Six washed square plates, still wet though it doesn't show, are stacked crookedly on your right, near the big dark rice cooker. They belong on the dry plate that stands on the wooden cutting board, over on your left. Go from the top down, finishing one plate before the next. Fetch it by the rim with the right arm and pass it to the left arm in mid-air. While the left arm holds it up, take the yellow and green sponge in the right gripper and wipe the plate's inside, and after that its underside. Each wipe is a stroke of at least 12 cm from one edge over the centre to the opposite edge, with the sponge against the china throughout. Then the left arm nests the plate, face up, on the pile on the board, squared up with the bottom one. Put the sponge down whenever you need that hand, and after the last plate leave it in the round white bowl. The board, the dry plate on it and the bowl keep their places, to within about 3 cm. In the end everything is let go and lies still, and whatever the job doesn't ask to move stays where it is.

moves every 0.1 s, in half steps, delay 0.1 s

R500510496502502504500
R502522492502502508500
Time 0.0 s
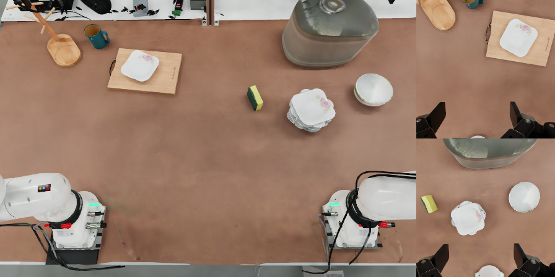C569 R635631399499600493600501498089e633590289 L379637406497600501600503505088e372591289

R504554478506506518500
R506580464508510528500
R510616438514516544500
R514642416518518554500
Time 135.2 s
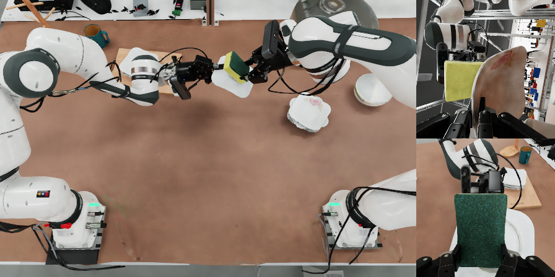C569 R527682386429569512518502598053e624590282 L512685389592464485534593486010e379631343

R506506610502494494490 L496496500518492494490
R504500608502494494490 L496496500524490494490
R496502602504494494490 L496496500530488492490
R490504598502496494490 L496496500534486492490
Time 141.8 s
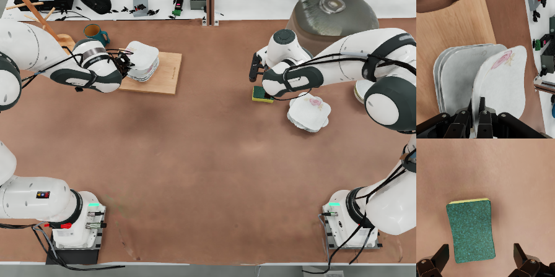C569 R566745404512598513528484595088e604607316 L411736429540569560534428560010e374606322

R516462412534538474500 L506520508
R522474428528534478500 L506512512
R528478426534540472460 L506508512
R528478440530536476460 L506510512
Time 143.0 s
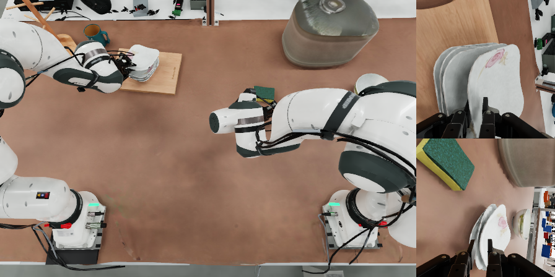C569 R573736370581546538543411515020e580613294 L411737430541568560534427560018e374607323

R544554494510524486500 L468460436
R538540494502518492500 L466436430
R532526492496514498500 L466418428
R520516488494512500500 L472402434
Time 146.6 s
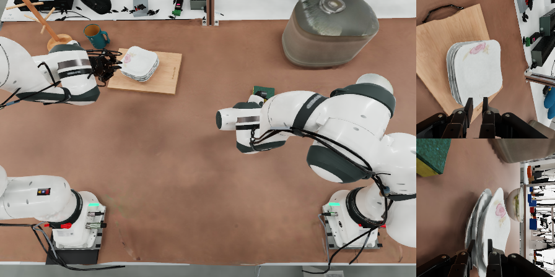C569 R588745373589538526538408505020e573622300 L404715417542568559534427560018e373594299

R516498510504492502500
R512496510504492502500
R510496510504492502500
R510496510504492502500
R510496510504492502500
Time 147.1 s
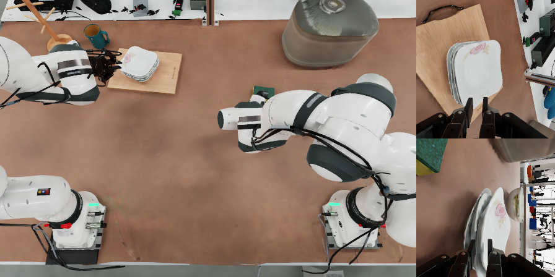C569 R589745373589538526538408506020e573622300 L404716417542568559534427560018e373594299

R510496508504492502480
R508496502504494502480
R506496496504498504481
R504492494502498502493
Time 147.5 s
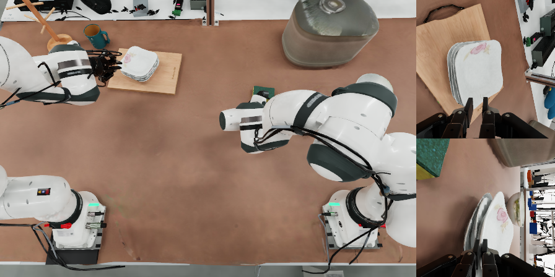C569 R590746375588538529538408506007e573622300 L404716417542569559534427560018e373594299

R500490496502500500493
R500490498502500500493
R500492500
R498492500
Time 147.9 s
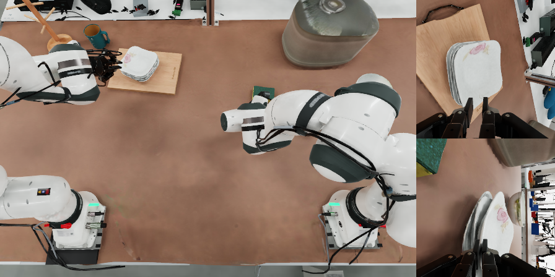C569 R591746374587539530540408505007e574620300 L404716417542568559534427560018e373594299

R498494502
R498494502
R500490502
R500484502
R496466500
R494450498500498498493
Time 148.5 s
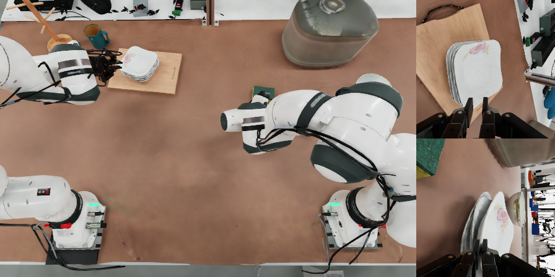C569 R591745374587539530540408505007e575619299 L405716417542568559534427560018e373594300

R478426494498490498493 L506494500500506500514
R462406492498482498493 L514488498500514500514
R434390486496468498493 L538472494502532496514
R412380480494458498493 L556456490502548494500
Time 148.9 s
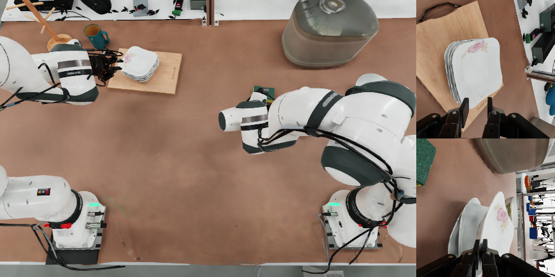C569 R585733375585538538539408505007e580613295 L407715417546569556539427557032e373594299

R390376474492446498493 L578434482504572492500
R376374471492440498493 L592414476504588490500
R370374471494436496493 L600400474506600490500
R370374473494434496493 L604394474506604490500
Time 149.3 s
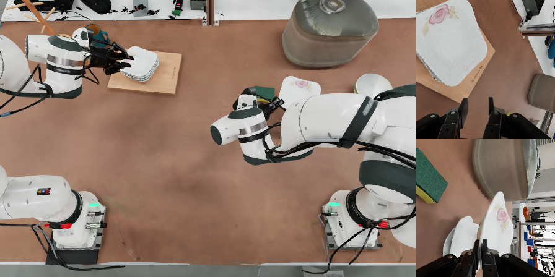C569 R566715372569538561536408517007e590603287 L422706414569566529557425534032e372594300

R366382475494432494493 L608396480506608490500
R362390475496430494493 L614406488504610488500
R352408475496426494493 L616416497504610488500
R340422475496422496493 L622422505506612486500
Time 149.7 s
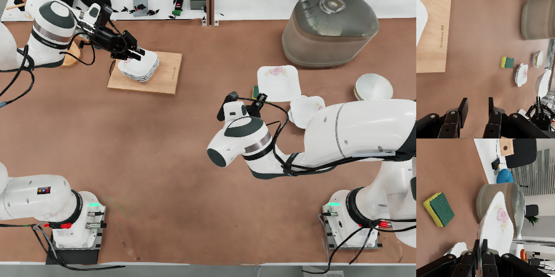C569 R544698369543537582526408528007e601596282 L438689407576563487564423497032e371598308

R332438475496418494493 L624432501506602486500
R326446475496416494493 L624440497504592484500
R326450473498416494493 L614456482504570486500
R328450475500418494493 L604468470504552488500
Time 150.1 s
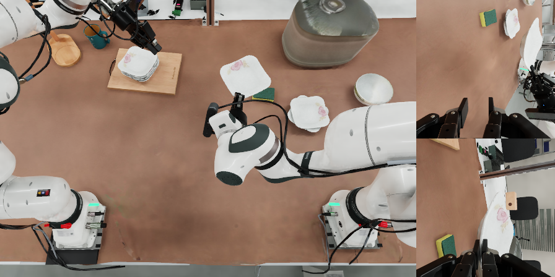C569 R517690364503538592511408538007e609593280 L457681404563561452552421468032e374608325

R350454479500430492493 L584480462504532490500
R370458487500440492493 L566482456504518490500
R402462500502456494493 L540482464504510492500
R422464508504470496493 L524482472504506494500
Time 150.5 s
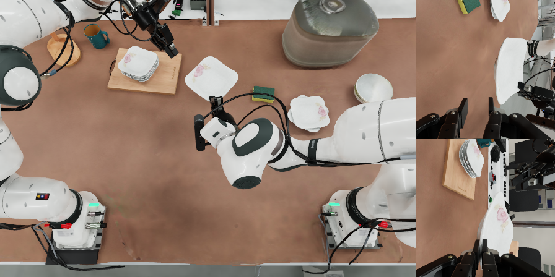C569 R500687359474540588498409540007e611592280 L468681398558560445546420462032e379614331

R446468514504484496493 L512484484504502494500
R462474516504490496493 L506486488504502494500
R468476516504494498493 L504484490504500494500
R472478518 L504484492504500494500
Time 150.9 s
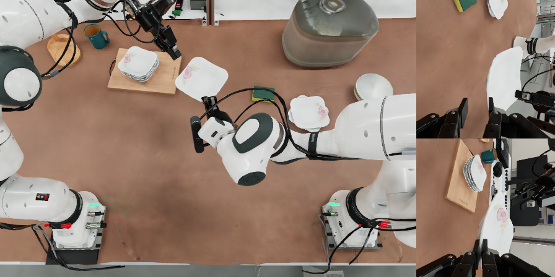C569 R494685358466540585493409540007e612592281 L470681397557559444545420462032e380614331

R474478520 L504484492504500494500
R476478520 L504482492504500494500
R478482518 L502484492504500494500
R482490512 L498484492
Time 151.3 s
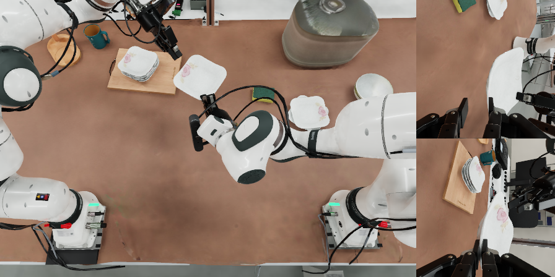C569 R493683360465539585493408539007e612592281 L471681396558560444544420460032e380613330

R486500504 L496488494
R490508500 L496492498
R494512500
R496510500 L504498500
